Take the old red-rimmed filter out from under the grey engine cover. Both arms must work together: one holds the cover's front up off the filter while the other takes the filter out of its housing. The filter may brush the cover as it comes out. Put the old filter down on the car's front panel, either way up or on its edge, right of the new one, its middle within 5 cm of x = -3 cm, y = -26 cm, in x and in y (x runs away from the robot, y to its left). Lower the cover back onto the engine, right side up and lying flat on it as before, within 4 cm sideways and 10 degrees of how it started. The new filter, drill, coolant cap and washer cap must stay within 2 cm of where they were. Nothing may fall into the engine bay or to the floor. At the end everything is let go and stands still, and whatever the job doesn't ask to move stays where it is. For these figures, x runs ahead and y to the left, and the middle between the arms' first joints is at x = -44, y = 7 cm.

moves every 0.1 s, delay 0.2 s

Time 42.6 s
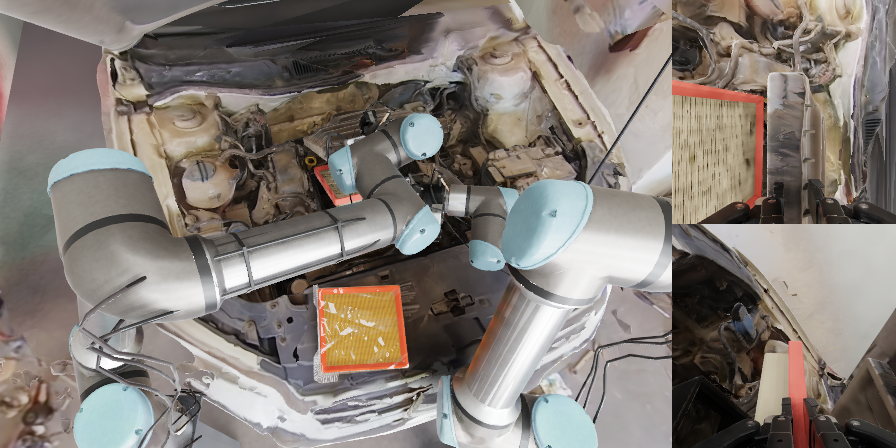C555 R529695406406522526488407536013 L521671428477571567478430567023

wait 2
R503499498
R507498496500499499490
R515494491501497498490
R523492487502496497490
R535488480504494496490
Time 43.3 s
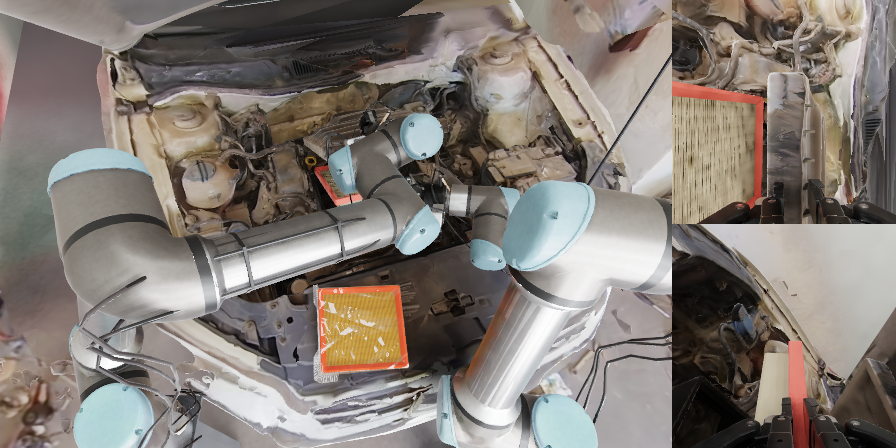C555 R529694406406522526488407535013 L521671428477571567478430567023

R544484475505492495490
R554481468506491495490
R562479462507490494490
R568481456507490495490
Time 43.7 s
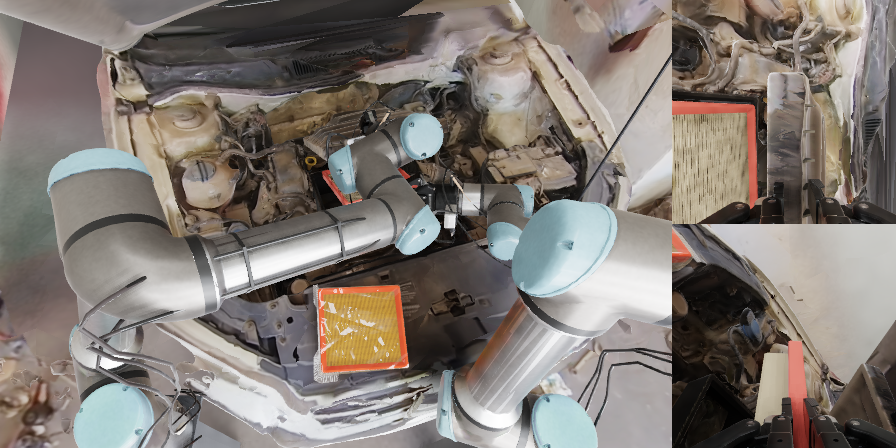C555 R537692402406524523484407533013 L521671428477571567478430567023

R573482451507490496490
R573488448506491498490
R571494447506493499490
R569502447505495501490
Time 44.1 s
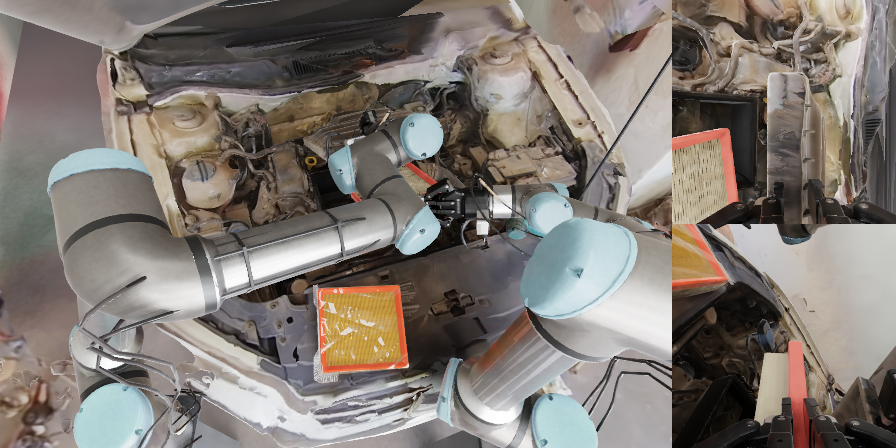C555 R552689393406528517477406527013 L521671428477571567478430567023

R568509447504497502490
R567514447504499503490 L501503498502500500490
R567518447503499504490 L502507496503500501490
R565520448503500505490 L504516490507500502490
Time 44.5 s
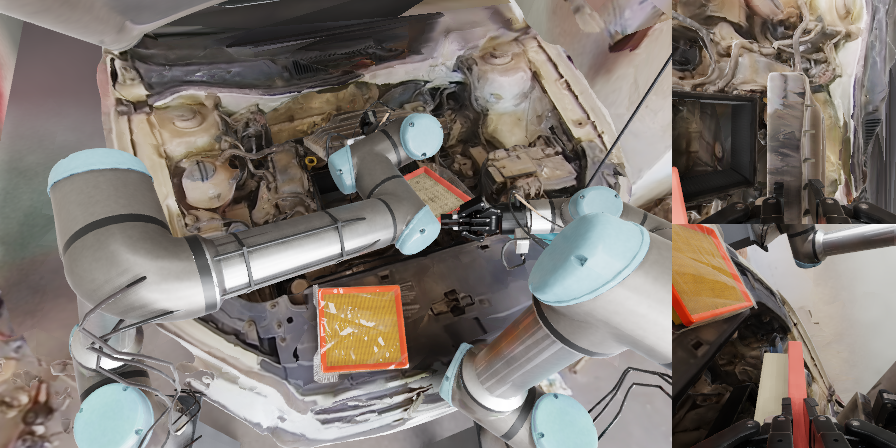C555 R569689380405528514475405521013 L521671428477571567478430567023

R564521449502500505490 L506524485510500503490
R558523453502500505490 L508537478514500505490
R553525456502500505490 L510547473518500507490
R544527462502500506490 L511557470521500508490
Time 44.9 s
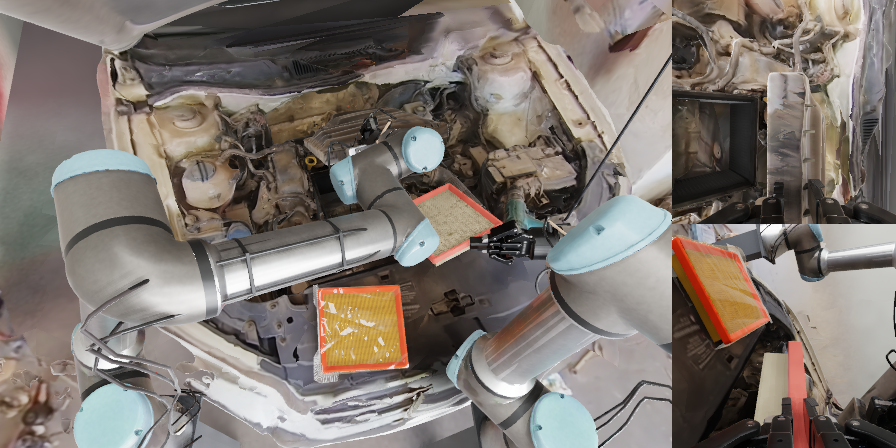C555 R585694367404525515478404519013 L522674426476567570479426564023

R537528467502500506490 L511563469523500509490
R527529474501500506490 L510568470524501509490
R520529480501500506490 L510571472525501509490
R513526486501501505490 L508571476525501509490
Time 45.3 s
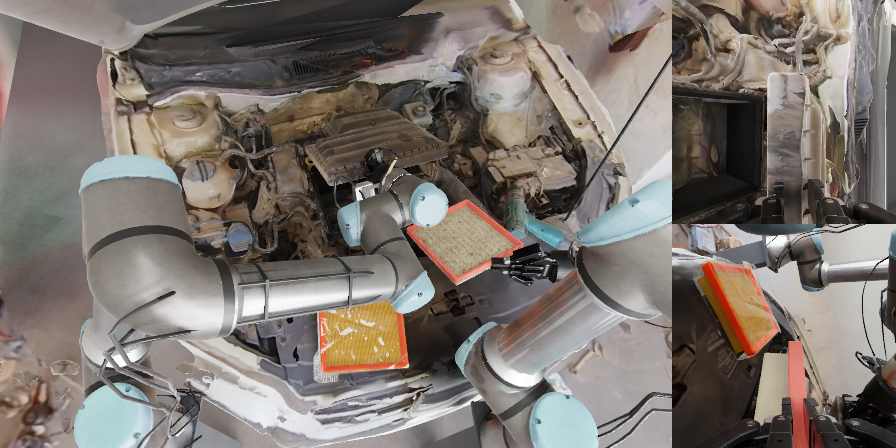C555 R596700358403520515483403517013 L524687420473553580483415551023

R509523489501501504490 L508571479525501509490
R505518492500500503490 L506565484523501508490
R503514494 L505559487520501507490
R502512495500500501514 L504545491516501505514
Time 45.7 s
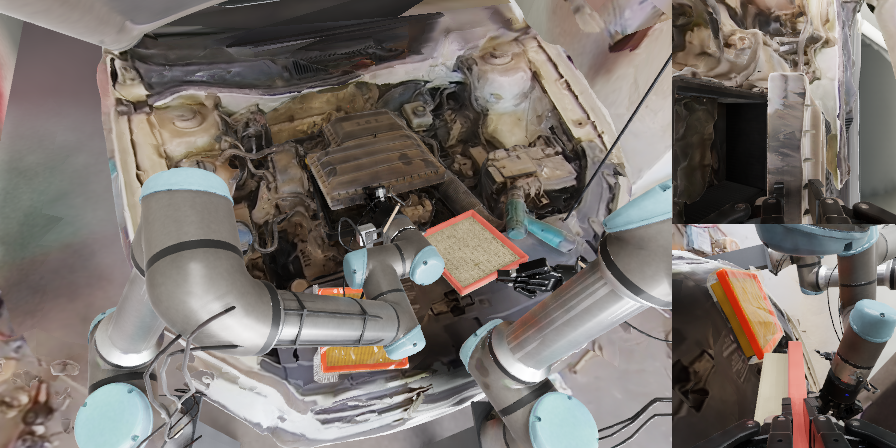C555 R600706354403516516487402516013 L526704414470534589490406532023

R501510496500500500509 L503534494512501504500
R502514495499499497516 L502521497508501503512
R502519494499499494516 L501511499505500502512
R503526493498498490511 L501507501500500500524
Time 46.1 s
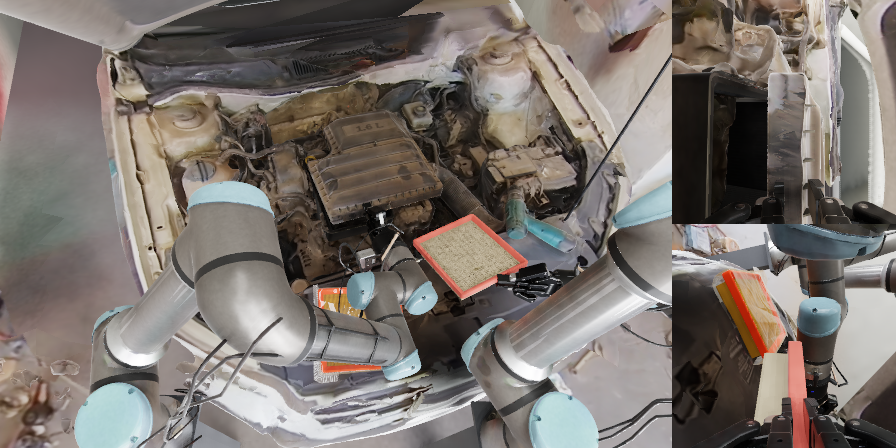C555 R600709353403515517487402516016 L526716411469519593494402518023

R503532492498498487507 L500505503497500499510
R503536493497498486500 L499510505491500497517
R502538494497498485500 L498515506487500495518
R501537495497498486500 L497519507485500494514
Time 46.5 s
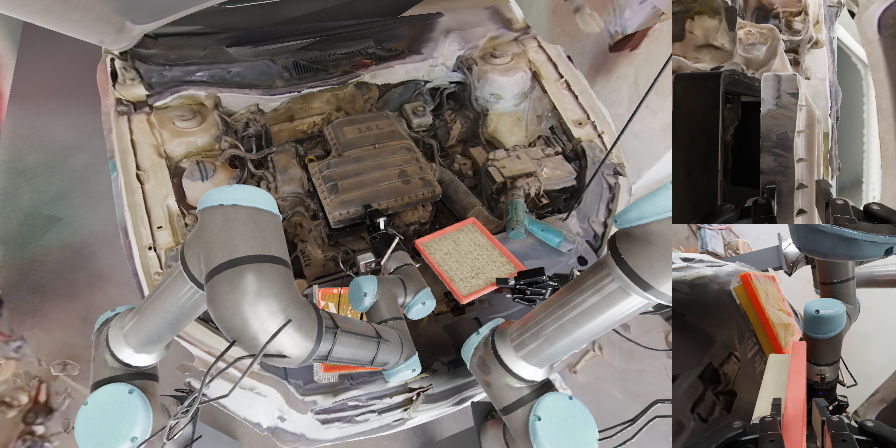C555 R601715351404522515480403517029 L527718411469517593495402517038

R500535496497498486500 L498520507484500494509
R500531498498498488500 L498519506486501495507
R500528498498498490500 L498517505489501496505
R500524499499498492500 L499513503492500497500
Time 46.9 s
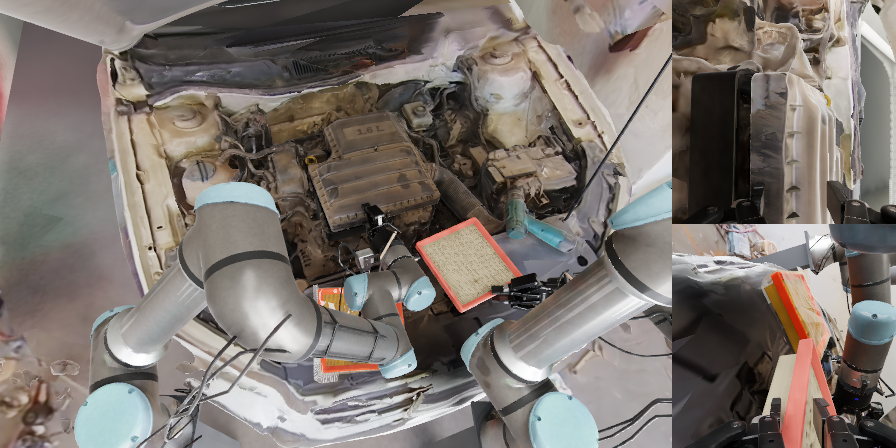C555 R602724350407534513469407519030 L526722413469530590491404528054

R500521499499498494500 L499511503494500498500
R499517499499499497500 L499507502496500499500
R499515499 L500504501
R499511499 L500503501
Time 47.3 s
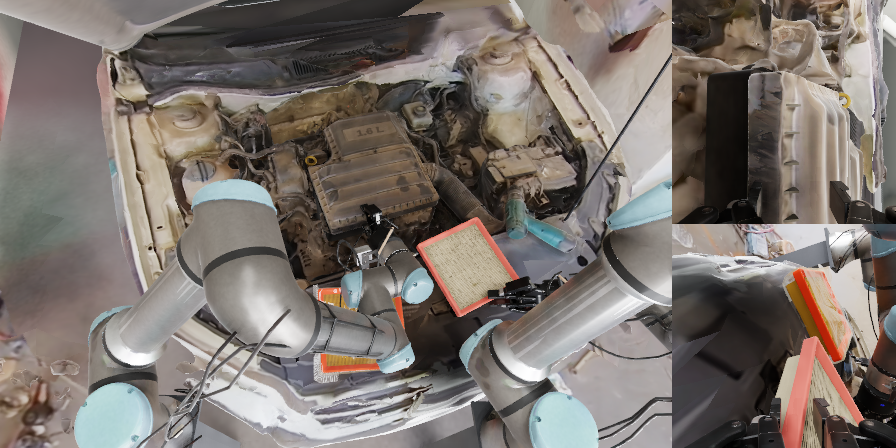C555 R602730350410541512462410520030 L526726414471537588489407536057

R499509499
R499506499
R499504499
R499502499
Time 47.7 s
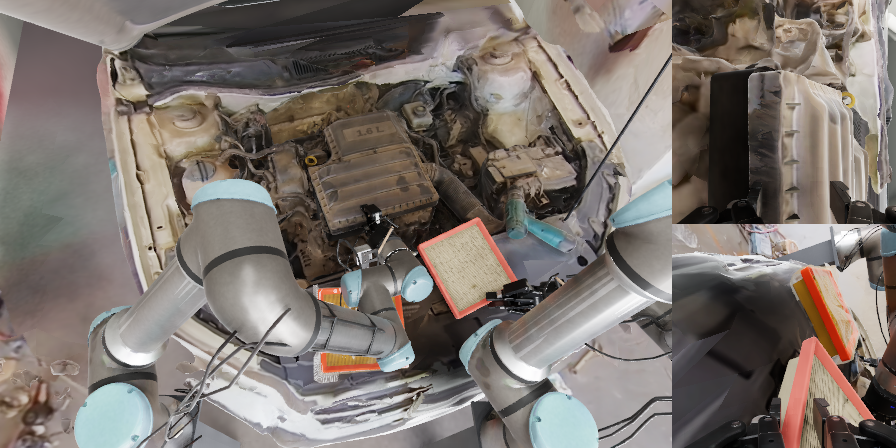C555 R602732350410542511461410520030 L526727414471539587488408537057

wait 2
R500501498 L500499499
R501501497 L501499497499500499500
R504501493 L502496494498500499511
R506501489 L503494492496500498511
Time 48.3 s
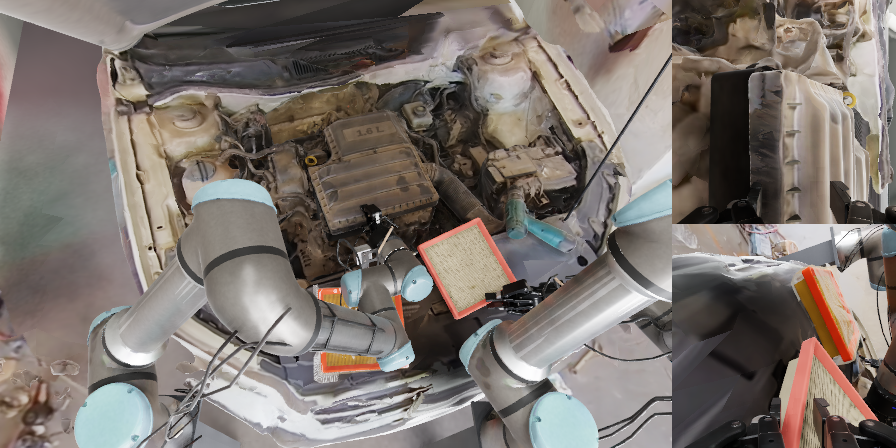C555 R602733350410542511461410520030 L526727414471539587488408537057

R510497484500500500505 L503483489495500498522
R512493481500500500505 L502474488494500497522
R516480480500500499511 L497460484494500498522
R518469481501500499511 L492449481495500498518
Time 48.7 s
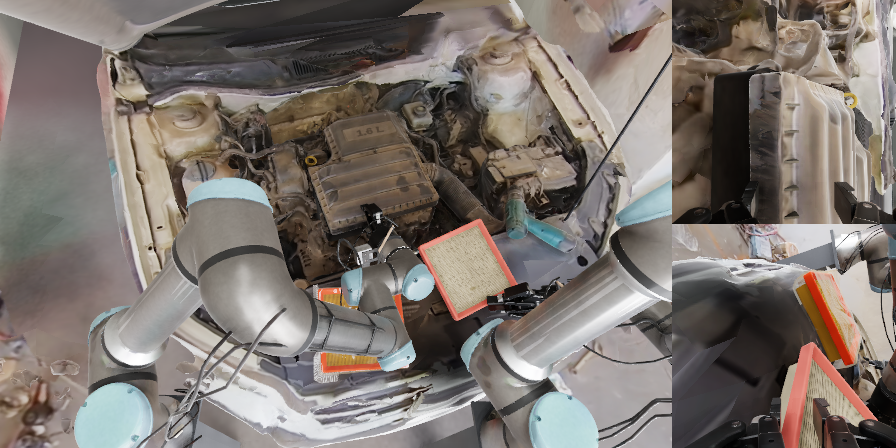C555 R603733348410542511461410520030 L526726412471542586487409540066

R521452485501500499509 L482441473496500499512
R523439490501500500508 L472436466498500499508
R523431496 L465437461
R523427500 L459439457
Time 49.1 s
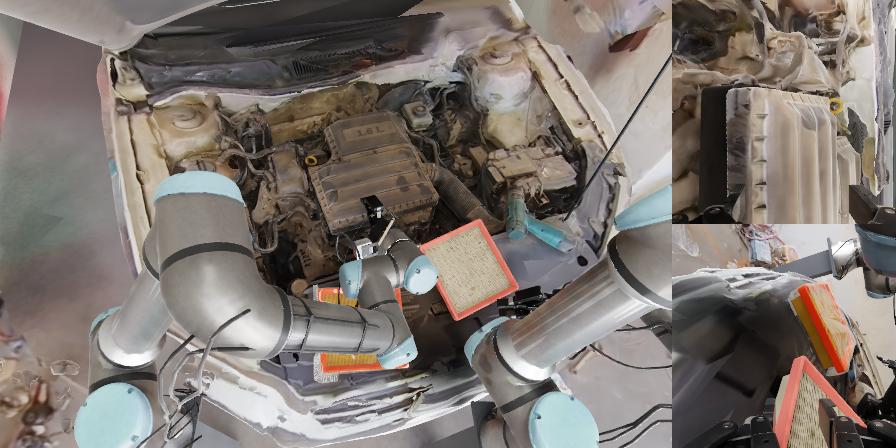C555 R606727343410542511461410520040 L524714408472546584486411544085

R519437502 L463450462
R515448503 L469460468
R510464503 L479474478
R506478502 L487484487
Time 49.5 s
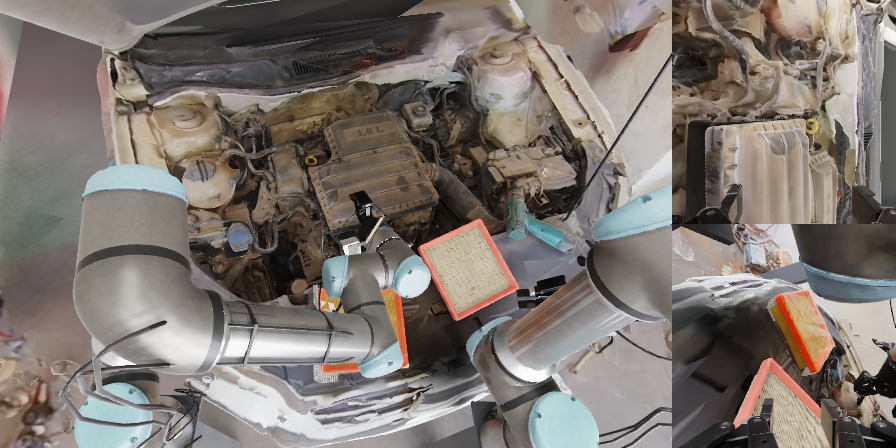C555 R612711342410541511461410520043 L515700399472547584485412544087

R504488501 L493492492
R502493501 L496496496
R502496500 L498498498
R502498500 L499499498
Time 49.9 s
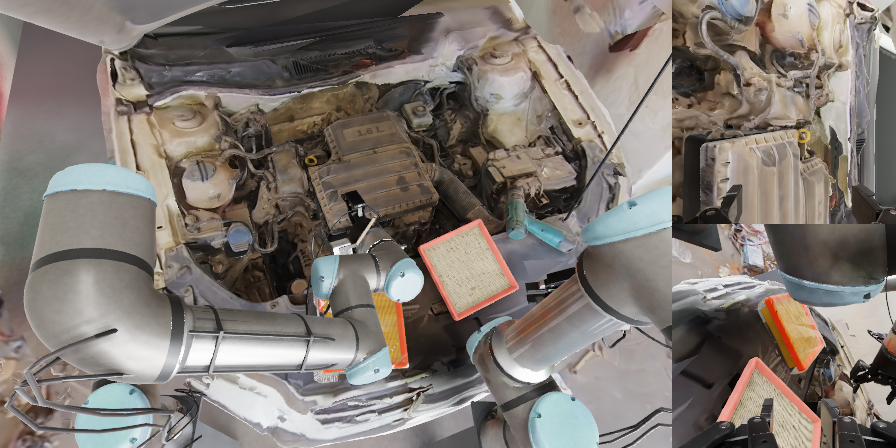C555 R613704343410541511461410520043 L511695396472547584485412544087

hold
hold
hold
hold
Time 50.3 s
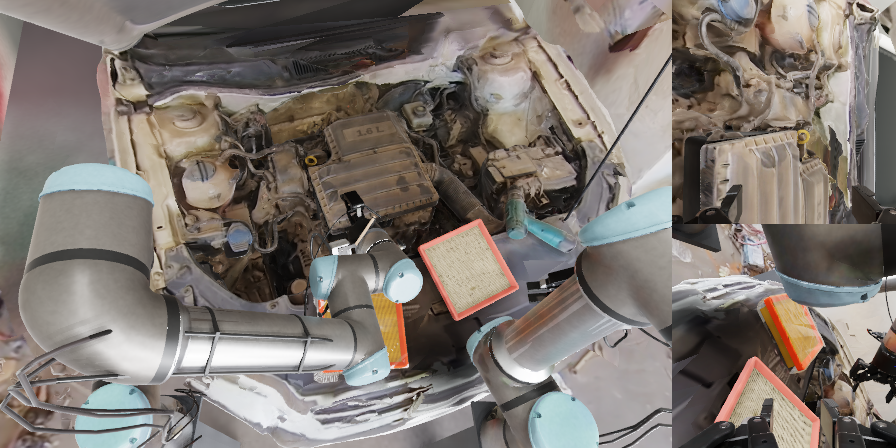C555 R614704343410542511461410520043 L511695395472547584485412544087

hold
hold
hold
hold
